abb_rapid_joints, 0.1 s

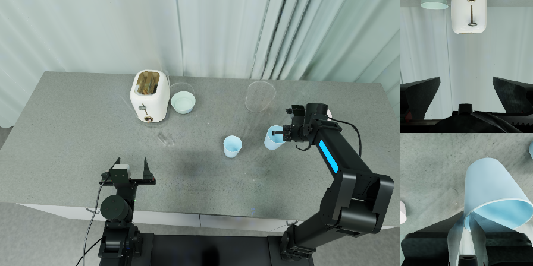R joints -11 94 64 -32 -12 -7, 393 -292 173, 46 12 -88, -3 99 12, 6. L joints 1 1 0 -2 -1 1, 246 261 249, 100 3 -9, -3 100 2, 83. Camera -28 20 923, 49 3 -87, 2 -100 -2
T_ROB_R: MoveAbsJ [-10.9,94.3,64.4,-31.6,-12.1,-7.5], vmax, fine, tool0;
T_ROB_R: g_MoveTo 5.6;
T_ROB_L: MoveAbsJ [0.5,1.4,0.2,-1.8,-1.3,0.9], vmax, fine, tool0;
T_ROB_L: g_MoveTo 83.2;

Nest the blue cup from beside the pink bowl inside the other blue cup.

T_ROB_R: MoveAbsJ [-6.3,93.7,65.5,-32.6,-11.8,-7.1], vmax, fine, tool0;
T_ROB_R: g_MoveTo 0.0;
